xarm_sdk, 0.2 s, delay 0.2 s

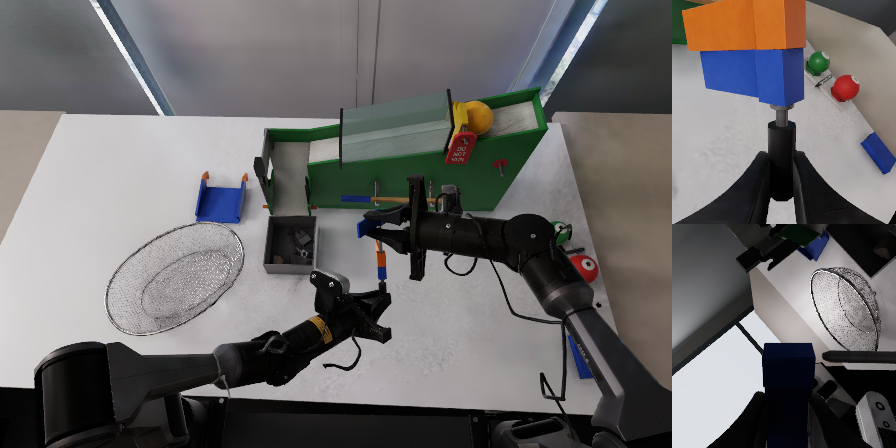R 297 -29 309, 27 89 -37, -66 -11 -75, 23. L 215 -50 176, 57 -72 -39, -49 -68 54, 14. Camera 3 0 875, 46 5 -89, 6 -100 -2
right.set_servo_cartesian([296.8, -28.7, 308.8, -116.3, 33.6, -32.2])
right.set_gripper_position(197)
left.set_servo_cartesian([214.8, -50.3, 176.2, 125.7, -48.0, 10.4])
left.set_gripper_position(118)

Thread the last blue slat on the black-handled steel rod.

right.set_servo_cartesian([295.8, -27.8, 306.1, -116.8, 34.0, -32.6])
right.set_gripper_position(104)
left.set_servo_cartesian([214.9, -50.3, 176.4, 125.7, -48.1, 10.3])
left.set_gripper_position(0)
